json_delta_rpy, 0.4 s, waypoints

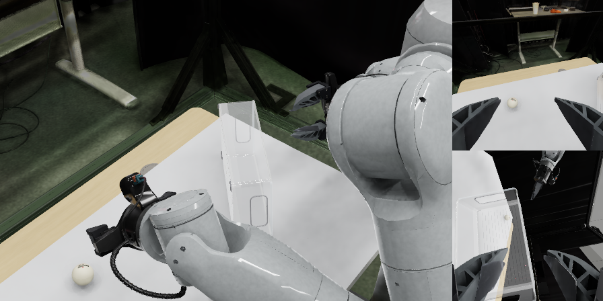R 325 -127 163, 33 94 0, 22 -8 97, 56. L 358 309 214, 78 -21 -59, -26 -96 -1, 79. Camera -180 710 931, 48 -58 -66, -77 -63 0

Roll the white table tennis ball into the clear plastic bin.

{"right": {"position": {"x": -1.1, "y": 42.8, "z": -10.6}, "rotation": {"roll": -5.8, "pitch": -10.1, "yaw": 9.7}, "grip": 0.70}}
